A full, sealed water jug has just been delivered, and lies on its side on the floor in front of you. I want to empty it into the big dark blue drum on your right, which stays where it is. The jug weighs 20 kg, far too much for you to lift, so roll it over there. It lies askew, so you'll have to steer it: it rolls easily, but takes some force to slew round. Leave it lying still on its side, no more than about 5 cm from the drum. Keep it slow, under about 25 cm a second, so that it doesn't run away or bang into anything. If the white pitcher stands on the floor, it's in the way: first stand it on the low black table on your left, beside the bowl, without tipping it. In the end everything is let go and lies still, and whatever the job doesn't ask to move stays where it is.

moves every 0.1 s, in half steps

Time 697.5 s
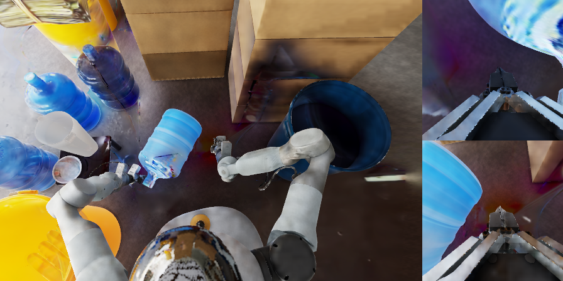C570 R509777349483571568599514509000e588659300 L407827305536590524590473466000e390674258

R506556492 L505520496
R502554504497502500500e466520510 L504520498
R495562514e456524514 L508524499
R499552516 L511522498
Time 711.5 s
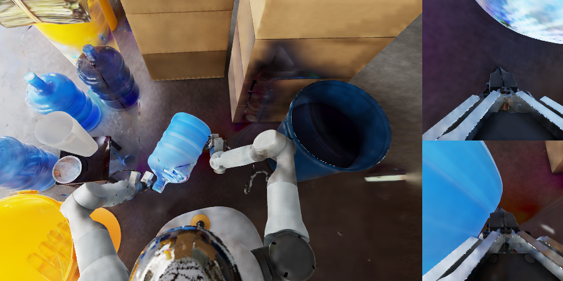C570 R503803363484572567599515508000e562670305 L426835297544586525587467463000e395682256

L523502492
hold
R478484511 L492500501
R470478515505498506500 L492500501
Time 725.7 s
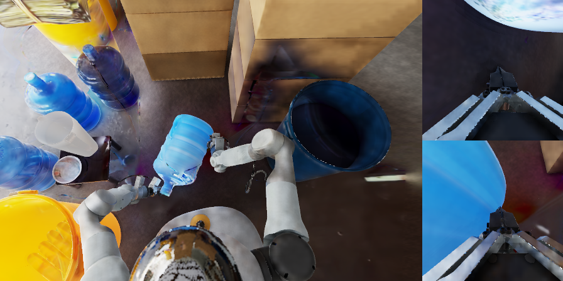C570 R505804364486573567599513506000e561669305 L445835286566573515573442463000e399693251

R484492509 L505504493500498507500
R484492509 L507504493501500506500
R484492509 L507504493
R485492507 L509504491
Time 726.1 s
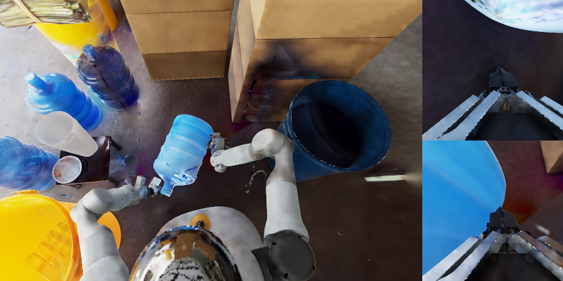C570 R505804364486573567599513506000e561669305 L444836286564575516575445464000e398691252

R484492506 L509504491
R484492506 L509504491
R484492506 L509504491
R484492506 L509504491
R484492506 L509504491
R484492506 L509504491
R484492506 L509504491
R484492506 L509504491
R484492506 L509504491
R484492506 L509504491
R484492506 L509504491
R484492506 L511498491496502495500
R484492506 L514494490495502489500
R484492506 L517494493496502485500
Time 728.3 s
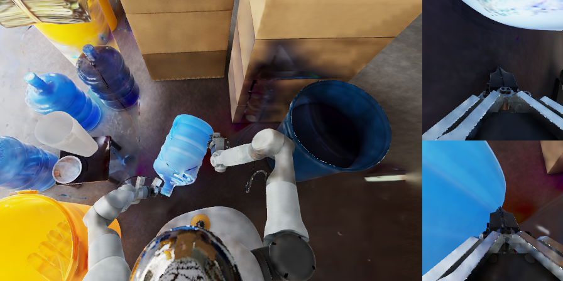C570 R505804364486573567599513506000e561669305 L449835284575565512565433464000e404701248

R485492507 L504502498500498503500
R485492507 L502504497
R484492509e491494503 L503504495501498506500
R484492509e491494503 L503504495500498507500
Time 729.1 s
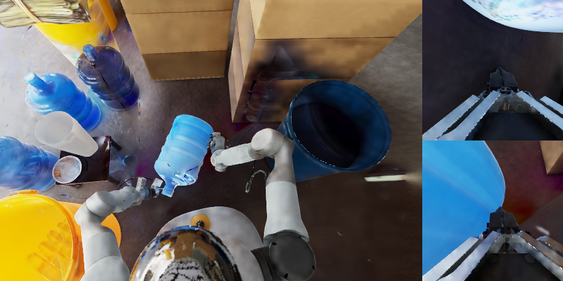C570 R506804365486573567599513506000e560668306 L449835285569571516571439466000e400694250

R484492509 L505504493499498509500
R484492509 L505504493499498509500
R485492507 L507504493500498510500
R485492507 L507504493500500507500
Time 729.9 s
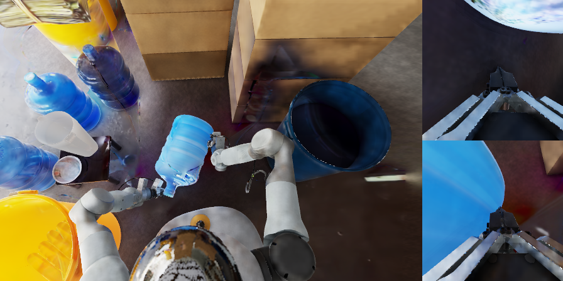C570 R506804366486573567599513506000e560668306 L448836285563575519576444467000e398690252

R484492506 L510504492
R484492506 L510504492
R484492506 L510504492
R484492506 L510504492
R484492506 L510504492
R484492506 L510504492
R484492506 L510504492
R484492506 L510504492
R484492506 L510504492
R484492506 L510504492
R484492506 L513500492498502496500
R484492506 L516496491497502491500
R484492506 L518496491496502485500
R484492506 L520496492497502483500
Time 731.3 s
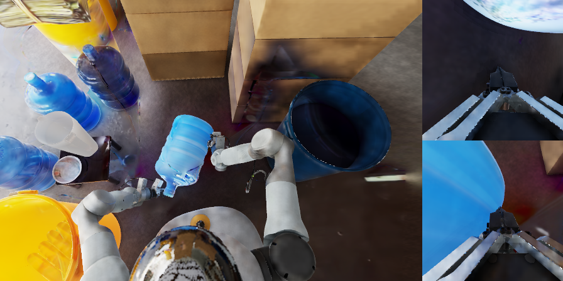C570 R506804366486573567599513506000e560668306 L450835284568571517572439467000e399693251

R484492506 L518500495499502484500
R484492506 L518502495499502484500
R484492506 L515504496499502492500
R484492506 L510506500
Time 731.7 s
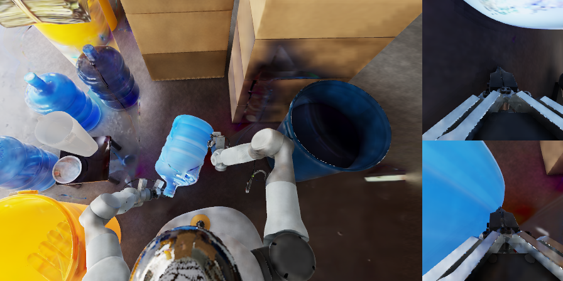C570 R506804366486573567599513506000e560668306 L453835283574566515566433467000e402699248

R484492506 L506504502
R484492506 L504504498500500503500
R485492507 L502504497499498504500
R485492507 L502506494501498506500
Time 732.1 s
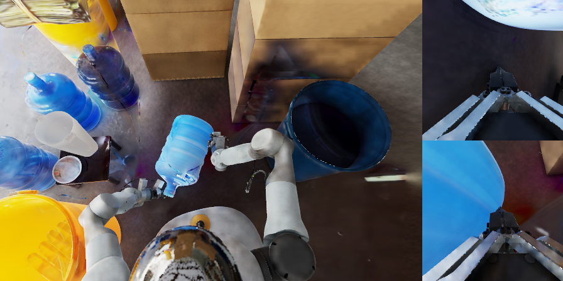C570 R506804366486573567599513506000e560668306 L453835283573566516567434467000e402698248

R485492507 L501506496500498507500
R485492507 L502506494499498509500
R484492509 L502506494500498510500
R484492509 L505506493500498510500
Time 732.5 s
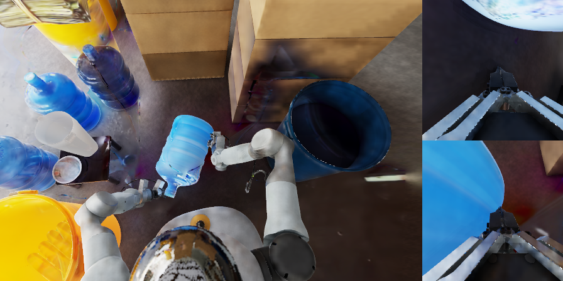C570 R506804366486573567599513506000e560668306 L453835284569570518571438468000e399695250

R485492507 L505506493500496510500
R485492507 L505506493498496510500
R485492507 L505506493498498510500
R485492507 L505506493499498509500
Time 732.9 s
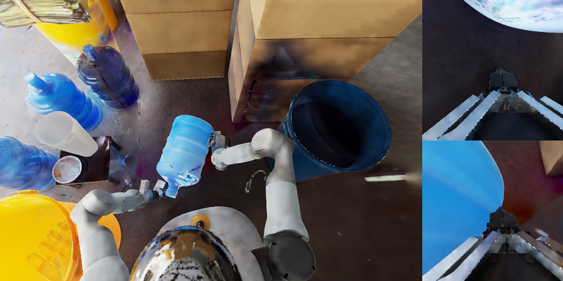C570 R506804367486573567599513506000e560668306 L452835284565573520575442469000e398692252

R500500500500500500500 L500500500500500500500
L500500500500500500500
hold
hold
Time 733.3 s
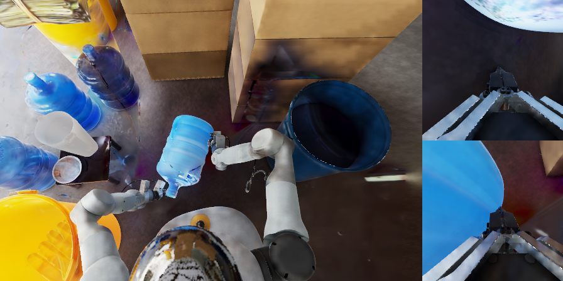C570 R506804367486573567599513506000e560668306 L452836284565573520575442469000e398692251

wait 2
R497498500 L503496500499500494500
R494498501 L507492497499502487500
R493496503 L513494499499502484500
R492496501 L513500499498502486500
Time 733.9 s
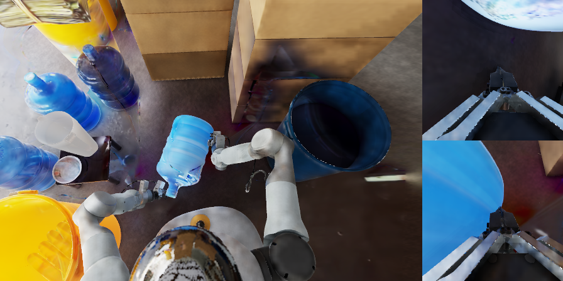C570 R506804367486573567599513506000e560668306 L454834283570569519571436469000e399694250

R491496503 L508502503499502492500
R491496503 L505506503
R488494504 L505506503
R488494504 L504502501
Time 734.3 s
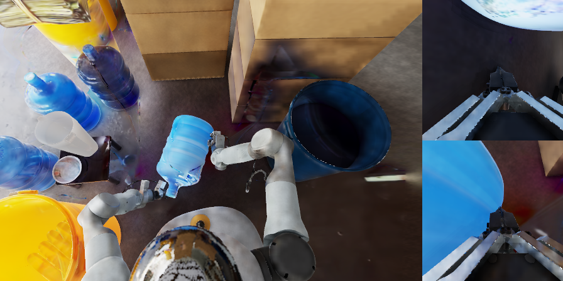C570 R506804367487573567599512506000e560668306 L456835282573566517568433469000e401697249

R488496504 L500502500
R489496505 L497502500502498501500
R489494505 L497502500502498504500
R489494505 L497502498501496506500
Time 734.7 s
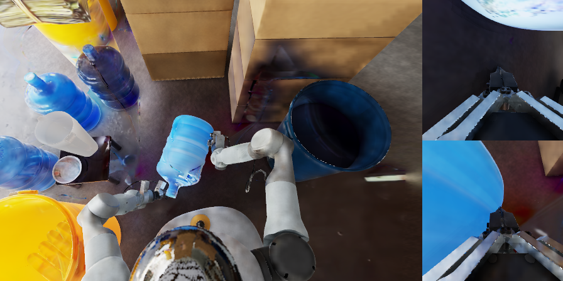C570 R506804367487573567599512506000e560668306 L456835283572567519569434469000e401697249

R488494506 L497502498500498507500
R488494506 L498502496499498509500
R488494506 L500502497500498510500
R488496506 L501502496500498510500
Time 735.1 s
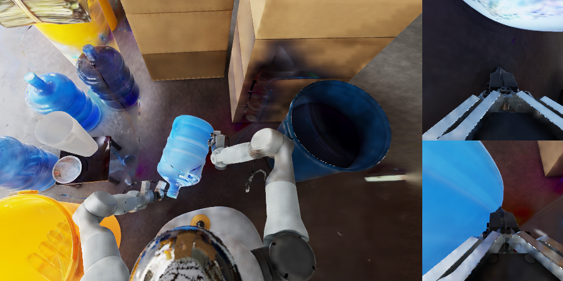C570 R506804367487573567599512506000e560668306 L455835283568570521573439470000e399694250

R488496506 L502502497499498509500
R488494506 L503502495499498509500
R489494505 L503502495500498507500
R489496505 L505502496500498507500
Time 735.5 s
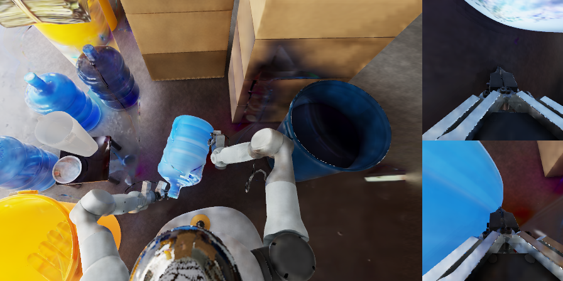C570 R507804368487573567599512506000e560668306 L455836283563574522577443472000e397691252

R489496505 L506504495500498507500
R489496505 L506504495498498506500
R500500500500500500500 L500500500500500500500
L500500500500500500500
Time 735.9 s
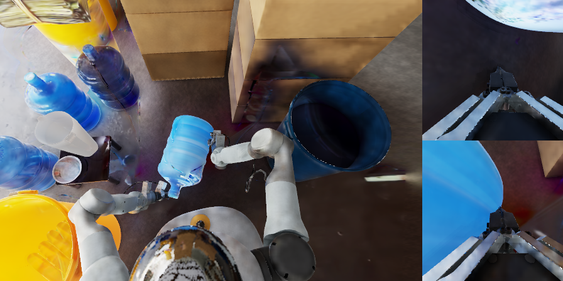C570 R507804368487573567599512506000e560668306 L454835283562575523578444472000e397690252

hold
hold
hold
hold
L502496501501500496500
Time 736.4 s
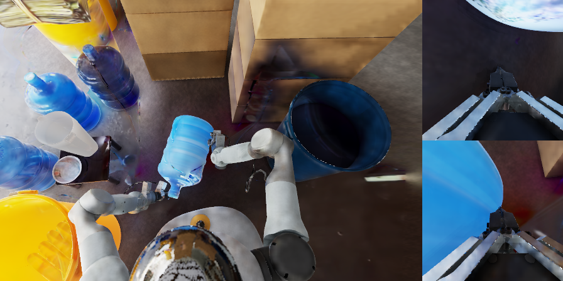C570 R507804368487573567599512506000e560668306 L455835283563575523578443472000e397691252

R497498500 L504494501500502490500
R494498501 L507494500499502487500
R494498501 L509498501499502487500
R493498503 L512500501499502487500
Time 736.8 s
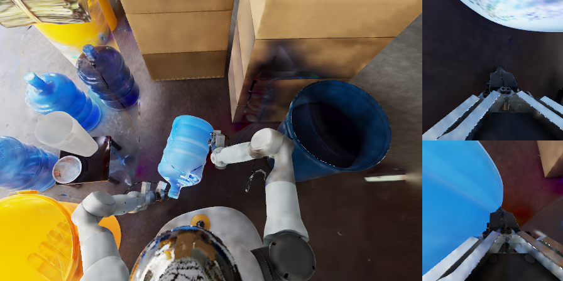C570 R507804368487573567599512505000e560668306 L457834282570569521571436471000e398694250

R492496501 L510502502498500489500
R492496501 L505502503499500494500
R491496503 L502504504
R489496502 L503504502
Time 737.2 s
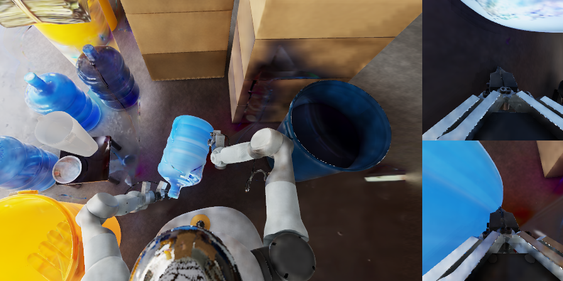C570 R507804368488573567599512505000e559668306 L458835282572566520569433471000e400696249

R488496504 L504504501
R489496505
R489496505 L499500502500498503500
R489496505 L497502500
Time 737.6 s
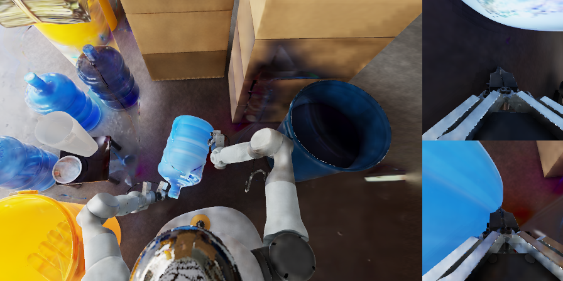C570 R507804368488574567599511505000e559668306 L459835282572567521569434472000e400697249

R489496505 L498502499501498506500
R489496505 L498502499500498507500
R489496505 L500502497500498507500
R489496505 L501502498500498507500
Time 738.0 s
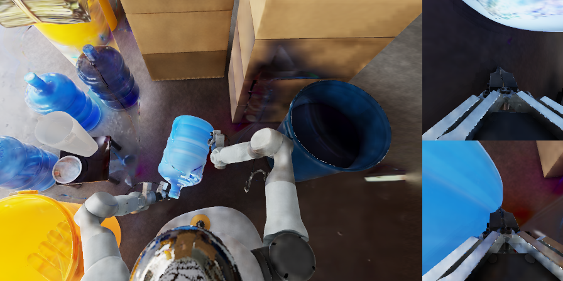C570 R507804368488574567599511505000e559668306 L458835282569569522572436472000e399695250

R489496505 L501502498500496510500
R491496506 L502502497500496510500
R489496505 L502502497499498509500
R489496505 L504502498500498507500
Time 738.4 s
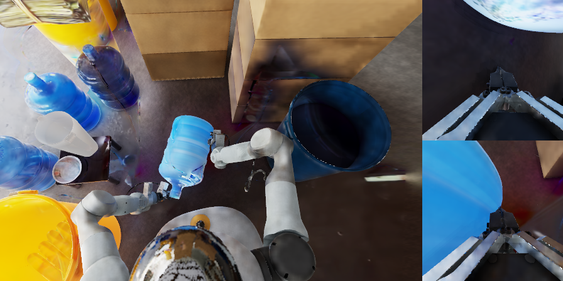C570 R507804369488574567599511505000e559668306 L458835282565572524576441474000e398692251

R489496505 L505502496500498507500
R489496505 L505502496500498507500
R489496505 L505502496500498507500
R488496504 L508502496
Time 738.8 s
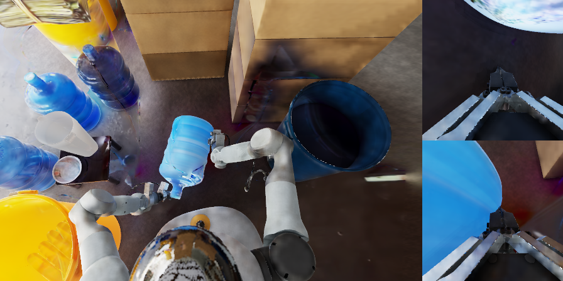C570 R507804369488574567599511505000e559668306 L458836283562575525579444474000e397691252

R488496504 L508502496
R488496504 L508502496
R488496504 L508502496
R488496504 L508502496
R488496504 L508502496
R488496504 L508502496
R488496504 L508502496
R488496504 L508502496
R488496504 L508502496
R488496504 L508502496
R488496504 L508502496
R488496504 L508502496
R488496504 L511498495498500496500
R488496504 L513494495497502491500
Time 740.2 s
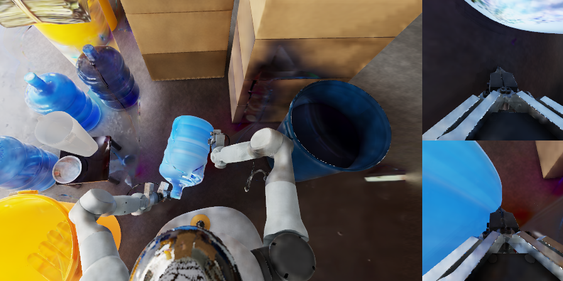C570 R507804369488574567599511505000e559668306 L458835282562574524578443475000e397691252

R488496504 L515494496498502486500
R488496504 L514494498500502486500
R488496504 L513498499500502486500
R488496504 L513502499500502486500
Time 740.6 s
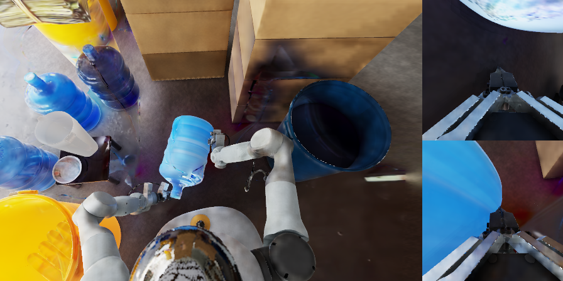C570 R507804369488574567599511505000e559668306 L461834281571567522571434474000e399694250

R488496504 L509506501500500493500
R488496504 L505508503
R488496504 L504504505
R488496504 L502502501
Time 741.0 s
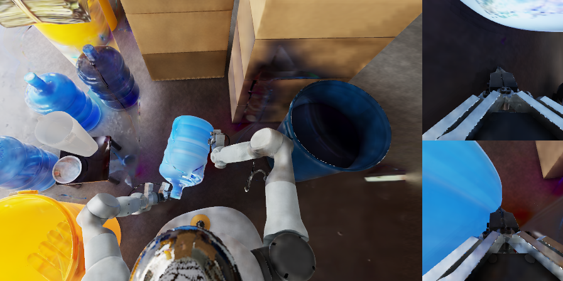C570 R507804369488574567599511505000e559668306 L462835281572566522569433474000e400697249

R488496504 L498502499500498503500
R488496504 L496502499501498506500
R489496505 L497502498500498507500
R489496505 L498502499500498507500
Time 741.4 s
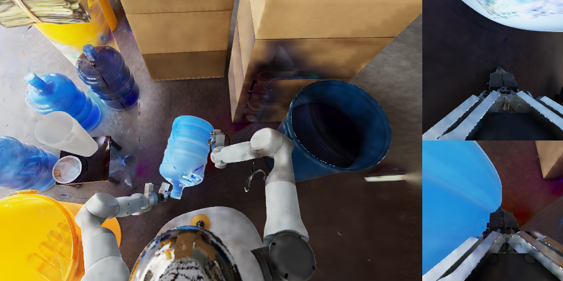C570 R507804369488574567599511505000e559668306 L462835282570568524572435474000e400696249

R488496506 L500502497500498507500
R488496506 L500502497499498509500
R488496506 L501502498499498509500
R488496506 L502502497499496509500
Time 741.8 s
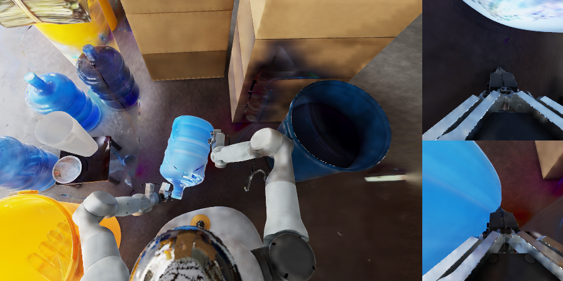C570 R507804369488574567599511505000e559668306 L461835282566571525575439475000e399694250

R487496505 L502502497499496509500
R488496504 L504502498500498507500
R488496504 L504502498500498507500
R488498504 L504502498500498507500
